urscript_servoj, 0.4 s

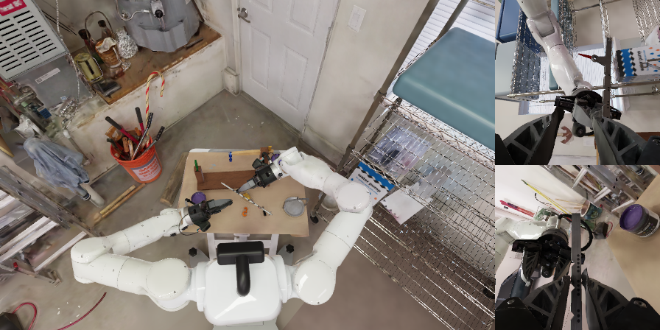R joints 12 -50 -35 -82 113 45 61, 376 7 248, -35 87 -33, 43 -17 -89, 11. L joints 16 -15 25 -117 45 -16 49, 324 50 265, 26 -94 21, 18 -17 -97, 33. Camera -99 3 1283, 50 -3 -86, -3 -100 2
servoj([0.2140, -0.8685, -0.6054, -1.4296, 1.9719, 0.7841, 1.0596]) # right
rq_move(222) # right
servoj([0.2780, -0.2635, 0.4347, -2.0458, 0.7830, -0.2773, 0.8496]) # left
rq_move(155) # left

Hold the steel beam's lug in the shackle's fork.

servoj([0.2691, -0.8528, -0.6728, -1.4860, 2.1818, 0.8143, 0.9773]) # right
rq_move(255) # right
servoj([0.2750, -0.2697, 0.4323, -2.0436, 0.7771, -0.2751, 0.8449]) # left
rq_move(152) # left
